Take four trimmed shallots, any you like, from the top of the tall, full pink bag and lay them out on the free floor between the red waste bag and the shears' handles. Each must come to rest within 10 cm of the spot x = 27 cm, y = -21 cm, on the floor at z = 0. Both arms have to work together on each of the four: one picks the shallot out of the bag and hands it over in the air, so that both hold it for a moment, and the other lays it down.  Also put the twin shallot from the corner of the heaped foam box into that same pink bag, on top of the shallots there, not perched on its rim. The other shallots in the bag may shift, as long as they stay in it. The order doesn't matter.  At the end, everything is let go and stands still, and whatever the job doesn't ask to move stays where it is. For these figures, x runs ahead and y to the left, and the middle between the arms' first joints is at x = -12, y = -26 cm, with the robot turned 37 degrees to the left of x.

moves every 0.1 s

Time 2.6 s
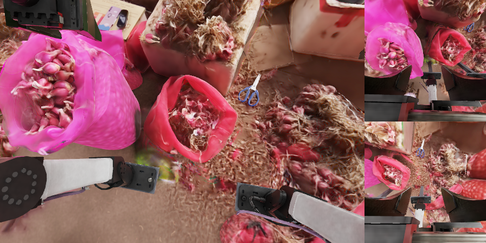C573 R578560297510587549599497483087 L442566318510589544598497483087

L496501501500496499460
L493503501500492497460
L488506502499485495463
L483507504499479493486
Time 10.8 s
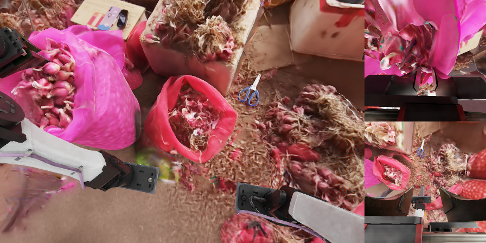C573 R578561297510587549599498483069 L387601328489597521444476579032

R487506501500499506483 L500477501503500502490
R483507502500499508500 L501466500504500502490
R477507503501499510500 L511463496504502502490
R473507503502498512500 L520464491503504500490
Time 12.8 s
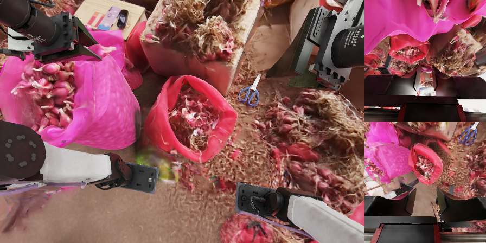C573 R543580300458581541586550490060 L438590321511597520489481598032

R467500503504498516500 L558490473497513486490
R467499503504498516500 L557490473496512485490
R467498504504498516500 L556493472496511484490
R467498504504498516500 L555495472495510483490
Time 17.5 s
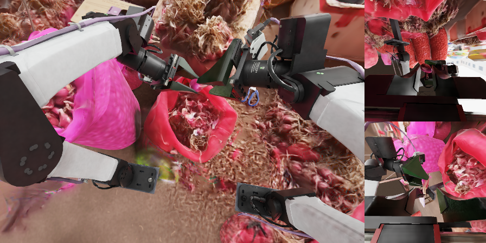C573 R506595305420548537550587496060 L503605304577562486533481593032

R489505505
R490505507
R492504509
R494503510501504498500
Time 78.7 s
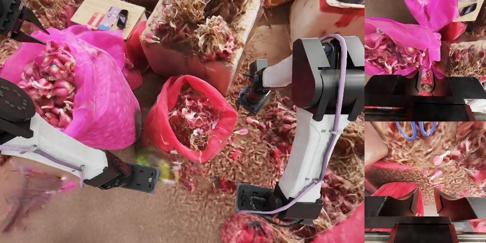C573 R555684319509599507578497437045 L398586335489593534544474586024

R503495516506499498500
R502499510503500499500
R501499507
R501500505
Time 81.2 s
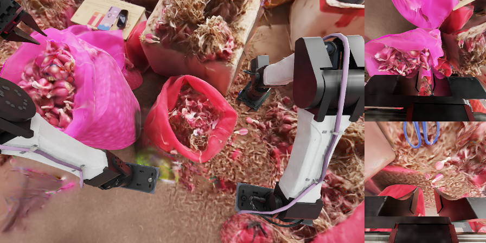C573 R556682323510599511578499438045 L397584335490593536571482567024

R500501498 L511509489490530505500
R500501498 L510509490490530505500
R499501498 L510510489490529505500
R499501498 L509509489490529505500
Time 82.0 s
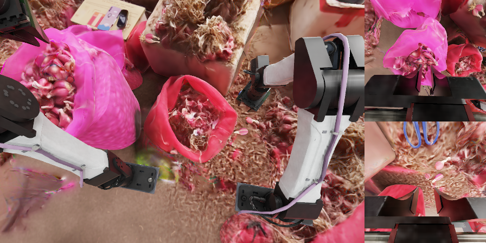C573 R556682323510599511578499438045 L400585332494595531597499522024

R500501498 L510508486489529505500
R500501498 L510508485489529505500
R500501498 L510508484489529505500
L510508483489529505500
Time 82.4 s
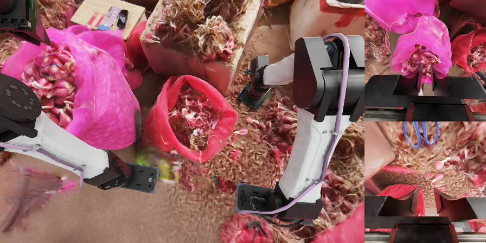C573 R556682322510599511578499438045 L401585332496596528600506496024

L510508482489529505500
L510507481489529506500
L510506480489529506500
L509507479489529506500
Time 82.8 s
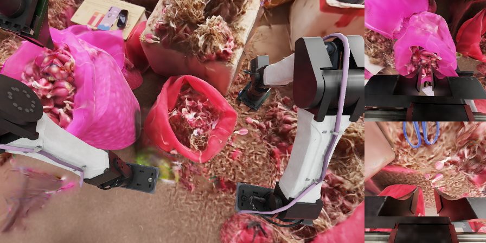C573 R556682322510599511578499438045 L403587331498597524595510469024

L508509479488528507500
L507510479487528507500
L507510480487528507500
L505508482489521506500
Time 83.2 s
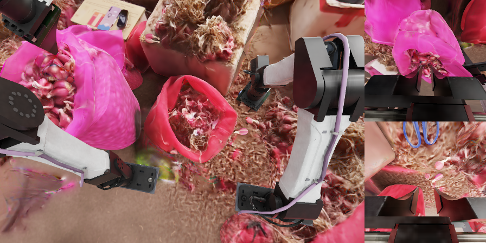C573 R556682322510599511578499438045 L406589329499598519582512445024

L504507480489520506500
L503507480489521506500
L504507480489520506500
L504507481490519506500
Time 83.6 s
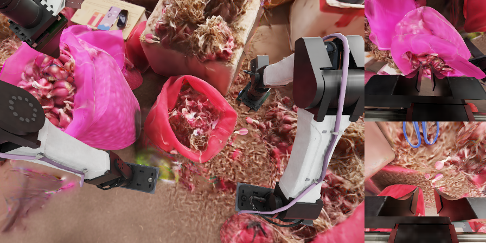C573 R556683322510599511578499438045 L406590327498599515570512430024

L503506483491513505500
L501504484492508504500
L500502486493504503500
L501503486493503503500
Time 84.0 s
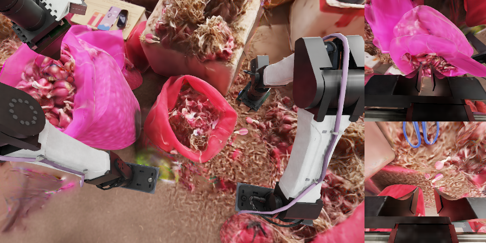C573 R556683322510599511578499438045 L407591327497599513562512423024

L501503486494502502500
L501503486494502502500
L502502487494501502500
L502501490495501501500
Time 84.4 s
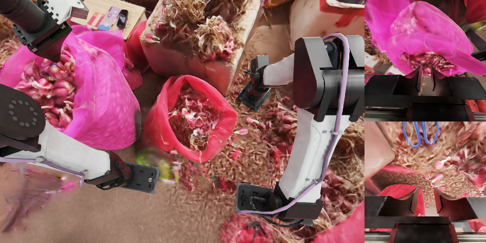C573 R556683322510599511578499438045 L407592324495599509561510421024

L501501493497500500500
L500501495
L500501497
hold
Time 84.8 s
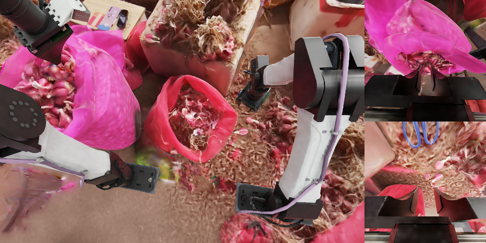C573 R556683322510599511578499438045 L408592323495600507561509421024

hold
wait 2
L500506502
L500511502
L499518504
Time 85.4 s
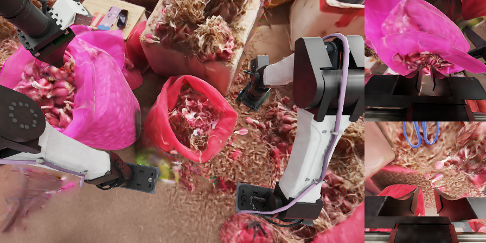C573 R556683322510599511578499438045 L408593321496600505561506421024

L497518509503500501500
L496514513505500502500
L496511515506500502500
L495509515506500502500
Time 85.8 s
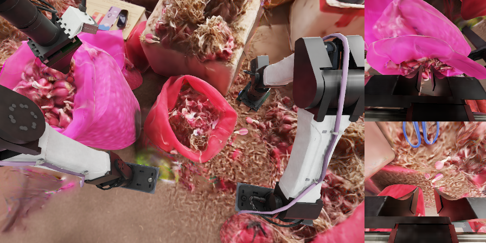C573 R556683322510599511578499438045 L408600320497600502561504421024

L495508514506500502500
L495508513506500502500
L496508513506500502500
L496510513505500501500
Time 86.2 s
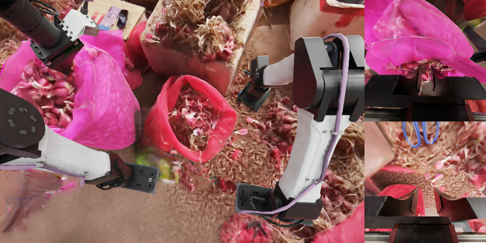C573 R556683322510599511578499438045 L408601321495600504561506421024

L496511514504500500500
L497510513503500500500
L499510512
L499510512
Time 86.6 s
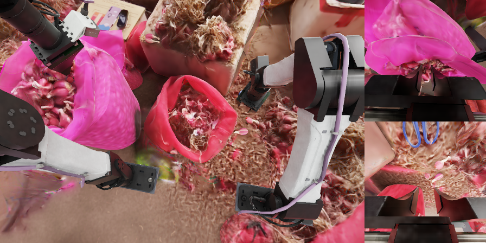C573 R556683322510599511578499438045 L407601321494600504561507421024

L499510512
L499509512
L500509511
L501509509501500498493
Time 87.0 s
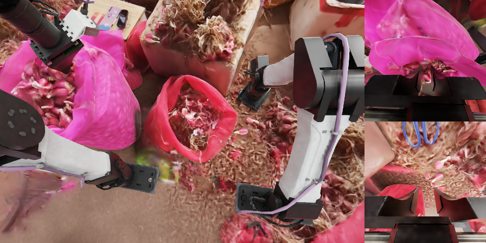C573 R556683322510599511578499438045 L406602322492599507561510421023

L502508505500500497493
L503507503499500497495
L504507501498500497500
L504507501498501497500
L504507501498500497500
L504507501498500497494
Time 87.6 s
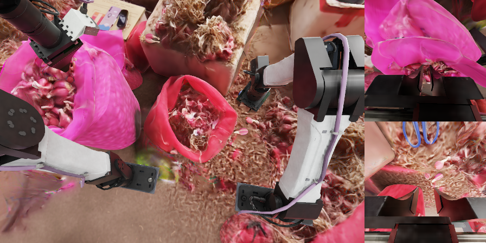C573 R556683322510599511578499438045 L406602323492599508561512421017

L504507501498500497494
L504507500498500497500
L504507499497500496500
L504507499497500496500
L504507499497500497500
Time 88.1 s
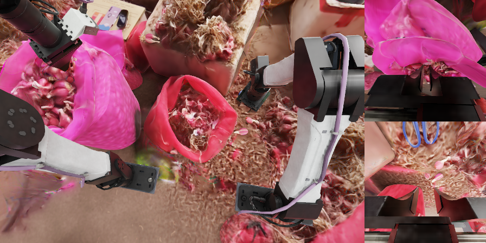C573 R556683322510599510578499438045 L405602324491599509561512422014

L505507499497501497486
L505507499497501496486
L504507499497500496487
L504507499497500497487
L505507499497501497487
L505507499497501497490
L504507499497500496490
L504507499497500496490
L504507499497500497490
L505507499497501497490
L505507499497501496490
L504507499497500496490
L504507499497500497490
L505507499497501497490
L504505499497501496490
L502503498497500496490
L502499498498500497490
L502494500498501497490
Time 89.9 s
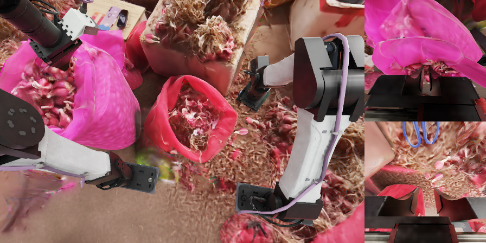C573 R556683322510599510578499438045 L405602324491599509561512422014

L500487500499501497490
L499481500
L500476499501501498500
L499470494
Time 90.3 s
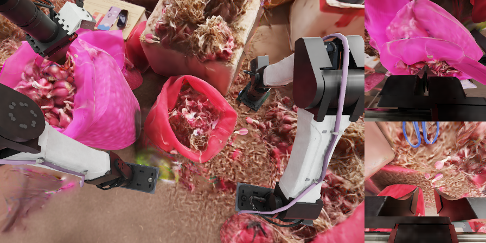C573 R556683322510599510578499438045 L405599326493599510560512421000

L500469491501500500500
L500472489
L500480488
L500484488
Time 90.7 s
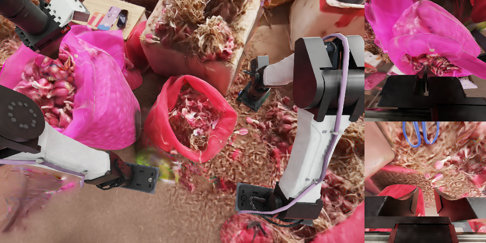C573 R556683322510599510578499438045 L405594326493599512560514421000

L500487489
L500489490
L500489491
L500489492
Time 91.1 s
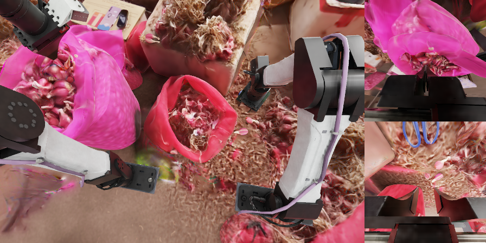C573 R556683322510599510578499438045 L405593326493599512560513421000

L500491493
L500494494
L500497496
L500498498
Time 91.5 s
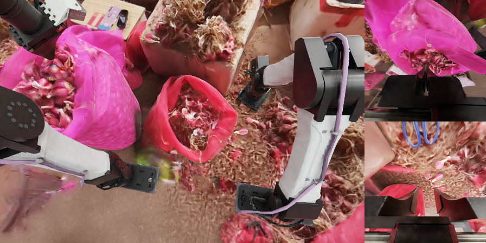C573 R556683322510599510578499438045 L405591324494599510560512421000

L500498499
hold
L500498501
L500498501
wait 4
L499500500502500497533
L498500500504501493533
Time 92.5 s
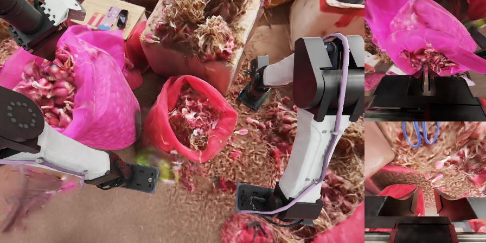C573 R556683322510599510578499438045 L405591324494599510560512421008

L497502499507501487524
L498503499509502482500
L501503500511504478500
L504504501512505475500
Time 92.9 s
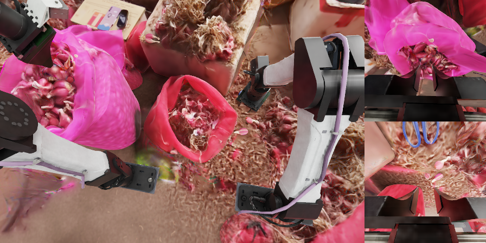C573 R556683322510599510578499438045 L401592323509598518563508423032

L508507503511506476500
L511510504509506477500
L515515506506506482500
L516519506503505485500
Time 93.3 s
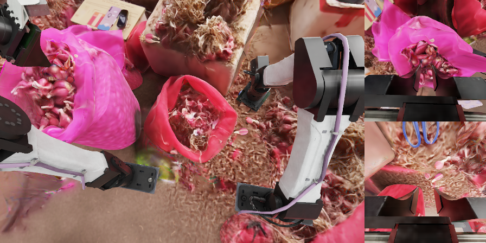C573 R556683322510599510578499438045 L401591323524593528562508422032

L515523505500504488500
L511521505500502491500
L508521506500501493500
L506520508500501495500
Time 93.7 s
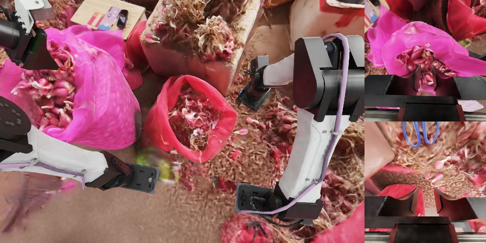C573 R556683322510599510578499438045 L405594323531591527561503421032

L505520509500501496500
L505517509500501497500
L504515507500500496500
L504514506500500496500
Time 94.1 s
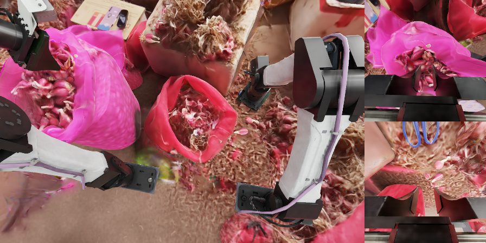C573 R556683322510599510578499438045 L405596324531591528561503421032

L504513505500500496500
L505513505499500496500
L504512505499500496500
L504510504499500497500
